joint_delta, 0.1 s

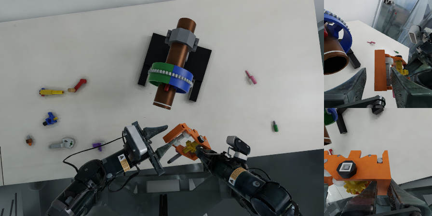R joints 36 59 -29 22 39 57, 157 -133 156, 28 45 -85, -50 -69 -53, 18. L joints -44 85 -32 44 -35 -52, 225 -26 203, 37 -87 -34, -81 -48 35, 45. Camera 296 -17 696, 2 1 -100, -5 -100 -1

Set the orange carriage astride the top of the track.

R500500500500500500482 L492516489482488515501
